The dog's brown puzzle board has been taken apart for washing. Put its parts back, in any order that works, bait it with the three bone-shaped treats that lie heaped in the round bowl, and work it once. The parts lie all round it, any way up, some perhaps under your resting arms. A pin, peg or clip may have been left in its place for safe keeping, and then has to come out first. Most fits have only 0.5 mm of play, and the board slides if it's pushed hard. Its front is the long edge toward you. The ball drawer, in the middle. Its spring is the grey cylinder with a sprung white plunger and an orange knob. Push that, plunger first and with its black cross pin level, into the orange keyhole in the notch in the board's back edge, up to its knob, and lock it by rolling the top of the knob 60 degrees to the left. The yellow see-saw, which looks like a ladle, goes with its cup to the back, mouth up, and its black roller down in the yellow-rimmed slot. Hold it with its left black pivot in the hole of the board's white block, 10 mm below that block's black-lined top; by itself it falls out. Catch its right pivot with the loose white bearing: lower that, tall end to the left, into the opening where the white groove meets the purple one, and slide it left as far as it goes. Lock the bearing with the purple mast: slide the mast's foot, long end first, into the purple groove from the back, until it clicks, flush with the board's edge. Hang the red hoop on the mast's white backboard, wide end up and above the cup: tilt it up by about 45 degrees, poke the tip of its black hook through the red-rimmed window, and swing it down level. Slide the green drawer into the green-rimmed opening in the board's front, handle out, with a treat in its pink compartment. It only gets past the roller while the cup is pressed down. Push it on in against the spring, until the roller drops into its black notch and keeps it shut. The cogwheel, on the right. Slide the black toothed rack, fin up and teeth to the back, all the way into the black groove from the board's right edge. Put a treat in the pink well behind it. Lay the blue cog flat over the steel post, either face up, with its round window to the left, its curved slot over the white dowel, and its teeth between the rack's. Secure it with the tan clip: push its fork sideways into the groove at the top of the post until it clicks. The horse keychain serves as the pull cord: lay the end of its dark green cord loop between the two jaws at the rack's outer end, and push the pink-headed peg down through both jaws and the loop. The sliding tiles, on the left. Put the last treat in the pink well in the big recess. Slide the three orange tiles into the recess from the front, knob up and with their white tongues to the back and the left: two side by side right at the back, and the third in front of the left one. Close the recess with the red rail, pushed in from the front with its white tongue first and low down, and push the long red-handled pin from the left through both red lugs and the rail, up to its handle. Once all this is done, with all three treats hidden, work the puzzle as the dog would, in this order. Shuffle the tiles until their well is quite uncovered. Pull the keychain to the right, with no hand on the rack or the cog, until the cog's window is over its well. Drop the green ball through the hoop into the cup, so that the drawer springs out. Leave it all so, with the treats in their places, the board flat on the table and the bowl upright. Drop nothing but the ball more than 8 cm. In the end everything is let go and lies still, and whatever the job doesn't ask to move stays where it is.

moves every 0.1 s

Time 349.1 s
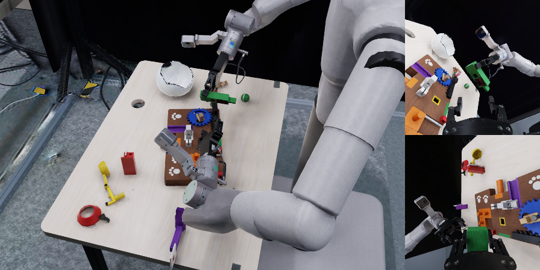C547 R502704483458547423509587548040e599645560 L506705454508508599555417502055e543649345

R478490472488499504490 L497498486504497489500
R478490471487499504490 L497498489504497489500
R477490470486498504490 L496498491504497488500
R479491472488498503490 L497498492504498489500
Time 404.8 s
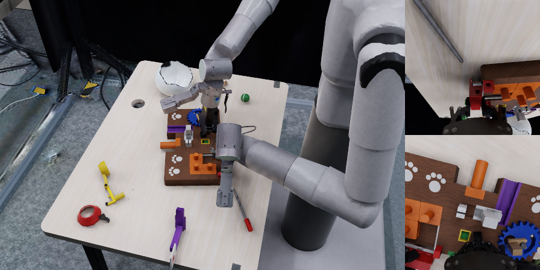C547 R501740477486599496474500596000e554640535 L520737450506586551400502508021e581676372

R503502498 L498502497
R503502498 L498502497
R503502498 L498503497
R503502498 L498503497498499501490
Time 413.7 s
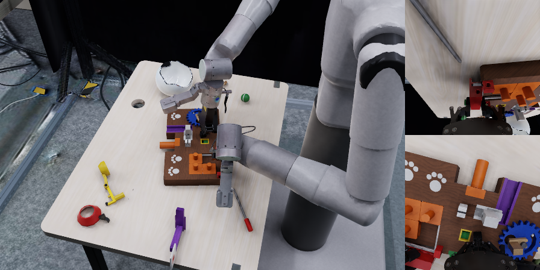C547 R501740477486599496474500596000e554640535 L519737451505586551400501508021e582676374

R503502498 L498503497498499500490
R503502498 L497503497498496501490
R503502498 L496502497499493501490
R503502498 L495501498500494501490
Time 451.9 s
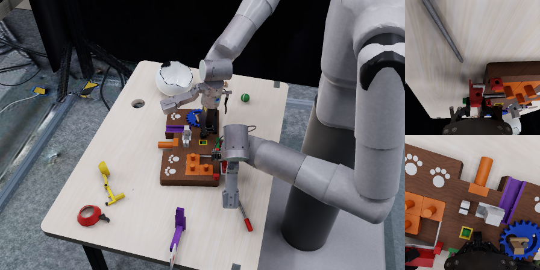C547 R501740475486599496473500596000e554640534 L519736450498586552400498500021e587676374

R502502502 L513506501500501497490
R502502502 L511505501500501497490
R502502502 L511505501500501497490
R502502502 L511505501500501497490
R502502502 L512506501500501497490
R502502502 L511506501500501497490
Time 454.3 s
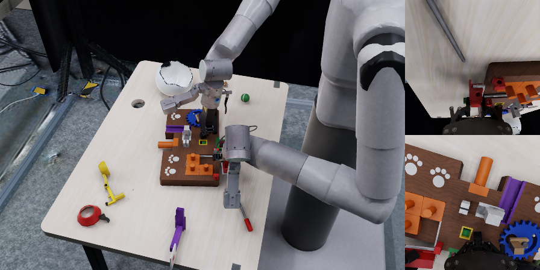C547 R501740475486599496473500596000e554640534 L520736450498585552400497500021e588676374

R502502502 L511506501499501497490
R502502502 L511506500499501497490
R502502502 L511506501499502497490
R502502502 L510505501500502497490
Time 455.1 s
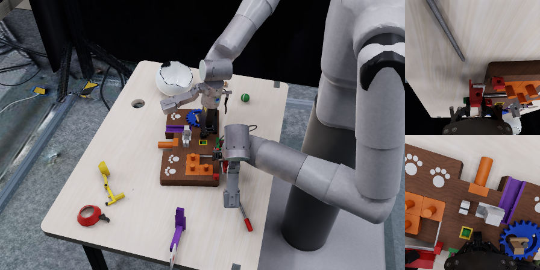C547 R501740475486599496473500596000e554640534 L519736450498585552400498500021e588676374

R502502502 L511507500500501497490
R502502502 L511506500499501497490
R502502502 L511506500499501497490
R502502502 L511506501499501497490
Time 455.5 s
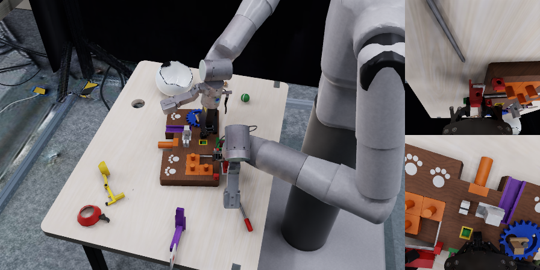C547 R501740475486599496473500596000e554640534 L519736450498585552400498499021e588676374

R502502502 L511506501500501497490
R502502502 L511506501500502497490
R502502502 L510505500502504497490
R502502502 L508505498504506496490
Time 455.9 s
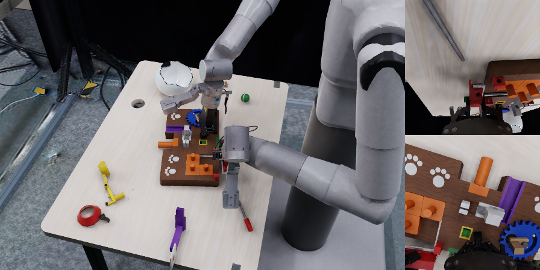C547 R501740475486599496473500596000e554640534 L520736450499584555400498503021e587676374

R502502502 L506506495504506496490
R502502502 L505506495504506497490
R502502502 L507506496504506497490
R502502502 L507506496504506496490e498501504
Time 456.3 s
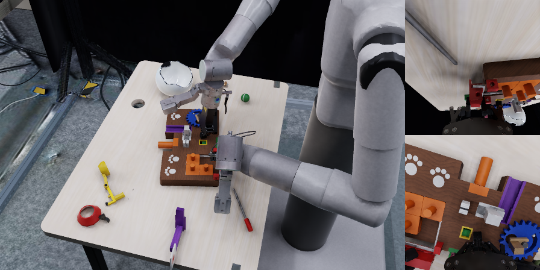C547 R501740475486599496473500596000e554640534 L518736449504580560401498510021e585676373

R502502502 L508506497502504496490e501502506
R502502502 L508506499500501497490
R502502502 L509506499
R502502502 L510506499499501497490
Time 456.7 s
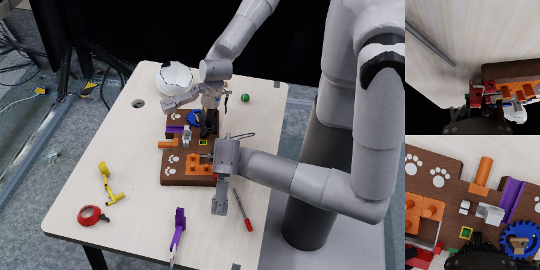C547 R501740475486599496473500596000e554640534 L518735449505579561401498512021e585676374

R502502502 L510506499499501497490
R502502502 L510506499499501497490
R502502502 L510506499499501497490
R502502502 L510506499499501497490
R502502502 L508506499
R502502502 L505504500
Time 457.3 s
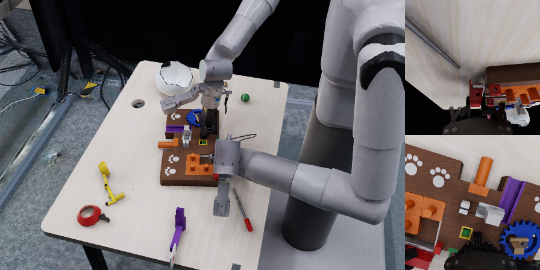C547 R501740475486599496473500596000e554640534 L520737448507579561401500512021e585676374

R502502502 L503501501
R502502502 L502500501
R502502502 L502500501
R502502502 L502500501
R502502502 L502500501
R502502502 L502500501
R502502502
R502502502
R502502502
R502502502
R502502502 L499500500
R502502502 L498500500
R502502502 L497500500
R502502502 L497500500
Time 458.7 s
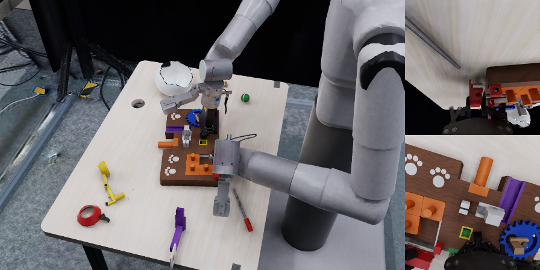C547 R501740475486599496473500596000e554640534 L520737449508579560401501512021e585676374

R502502502 L497500500
R502502502 L496500500e500502507
R502502502 L497500500e501501506
R502502502 L497500500
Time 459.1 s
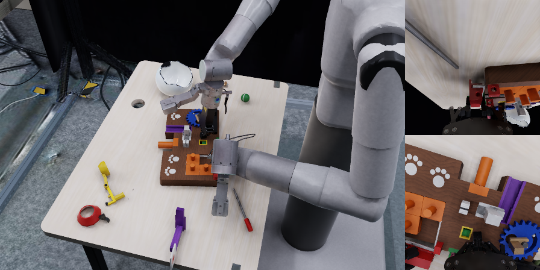C547 R501740475486599496473500596000e554640534 L519737449508579560401501513021e585677376

R502502502
R502502502
R502502502
R502502502
R502502502
R502502502
R502502502
R502502502
R502502502
R502502502
R502502502
R502502502
R502502502
R502502502
R502502502 L499500499
R502502502 L499501499
R502502502
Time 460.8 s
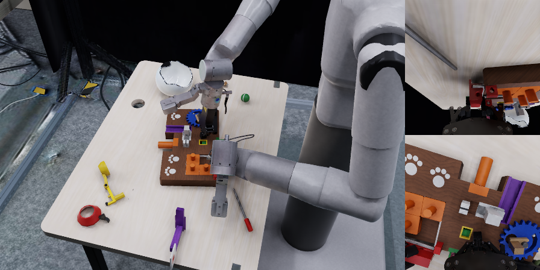C547 R501740475486599496473500596000e554640534 L518737448508579561401501512021e584677376

R502502502
R502502502
R502502502
R502502502
R502502502 L499501500
R502502502
R502502502
R502502502 L499501500
R502502502
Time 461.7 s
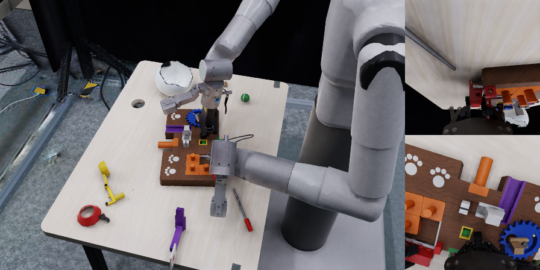C547 R501740475486599496473500596000e554640534 L518737449508579561401500512021e584677376

R502502502
R502502502
R502502502
R502502502
R502502502
R502502502
R502502502
R502502502
R502502502
R502502502
R502502502
R502502502
R502502502 L499501499
R502502502 L498501499499499500490
R502502502 L497501499499498500490
R502502502 L496501499499497501490
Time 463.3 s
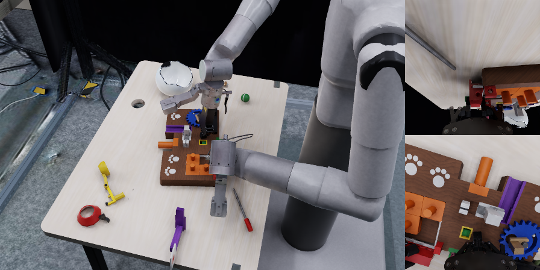C547 R501740475486599496473500596000e554640534 L518737449508579561401501511021e584677376

R502502502 L496501499499497501490
R502502502 L496501499499497501490
R502502502 L496501499499497501490
R502502502 L496501499499497501490
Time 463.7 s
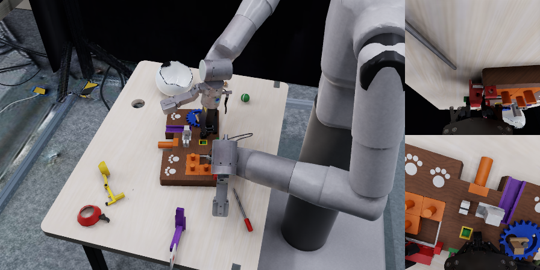C547 R501740475486599496473500596000e554640534 L517737449506580560400501509021e585677376

R502502502 L495500499499497501490
R502502502 L494500499499497501490
R502502502 L493500500500497501490
R502502502 L493500500500496501490
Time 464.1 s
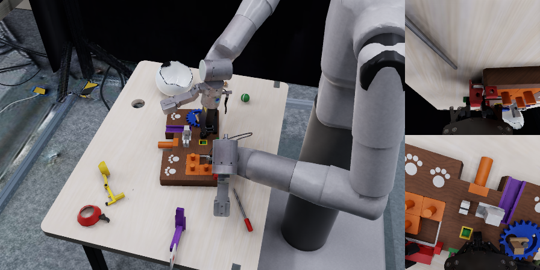C547 R501740476486599496473500596000e554640534 L517737449505580560400502506021e585677377

R502502502 L493500500500497501490
R502502502 L493500500
R502502502 L493500499
R502502502 L494500499
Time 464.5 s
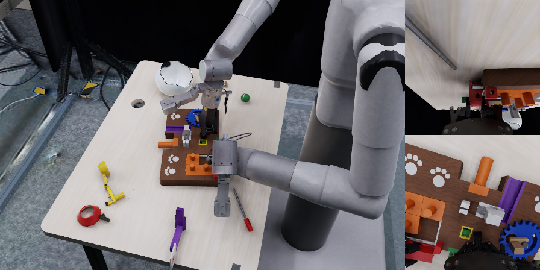C547 R501740476486599496473500596000e554640534 L517738449505580560400502505021e585677377

R502502502 L495499499
R502502502 L495499499
R502502502 L495499499
R502502502 L495499499
R502502502 L495499499
R502502502 L496499499
R502502502 L496499499
R502502502 L496499499
R502502502 L496499499
R502502502 L496499499
R502502502 L497499499
R502502502 L498499499
R502502502 L500499499499500502490
R502502502 L501499499499501501490
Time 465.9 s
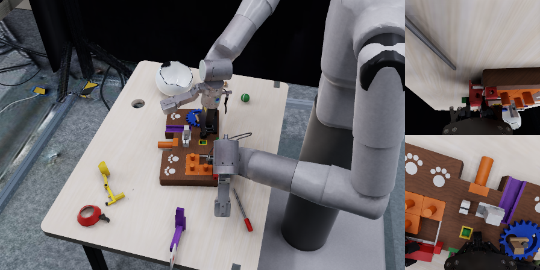C547 R501740476486599496473500596000e554640534 L517738449503580560400501505021e586677377

R502502502 L501499500501502501490
R502502502 L501498500502502500490
R502502502 L501498500503501500490
R502502502 L501497500
